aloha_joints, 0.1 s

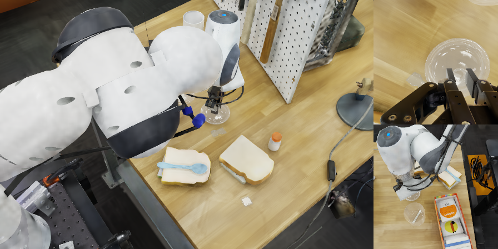R joints -31 57 41 -99 -52 135 96, 645 68 42, 0 0 -100, 87 49 0, 20. Camera 147 -454 944, 35 47 -81, 81 -59 0
[-0.545, 1.002, 0.719, -1.722, -0.909, 2.358, 1.673, 0.23]

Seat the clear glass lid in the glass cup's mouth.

[-0.614, 0.874, 0.818, -1.778, -0.830, 2.273, 1.637, 0.00]
